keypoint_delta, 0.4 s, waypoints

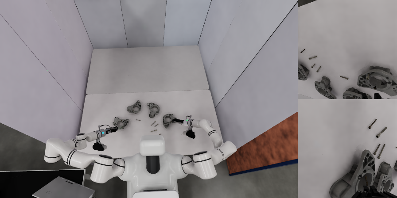R 193 1306 511, -56 73 38, -76 -64 11, 6. L -267 1243 427, 46 74 49, -89 40 23, 19. Camera 1386, -1 88 48, 100 1 0

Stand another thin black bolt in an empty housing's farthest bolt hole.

R486495535504489524512511496 L500500500497502500505499498
